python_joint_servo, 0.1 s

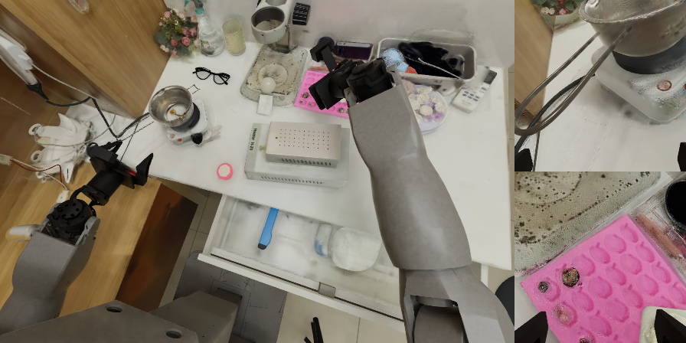R joints -41 -40 43 79 -19 -42 35, 757 -206 82, 52 42 -74, 74 -65 15, 67. L joints -29 15 0 -132 -5 35 1, 452 249 92, 93 0 -36, -12 -95 -30, 90. Camera 323 -211 613, 27 20 -94, 27 -95 -13
right.servo_j([-0.722, -0.693, 0.751, 1.387, -0.338, -0.729, 0.612])
right.gripper.move(0.067)
left.servo_j([-0.504, 0.266, -0.002, -2.309, -0.090, 0.606, 0.009])
left.gripper.move(0.090)

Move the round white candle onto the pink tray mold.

right.servo_j([-0.776, -0.682, 0.820, 1.411, -0.285, -0.750, 0.655])
right.gripper.move(0.072)
left.gripper.move(0.089)
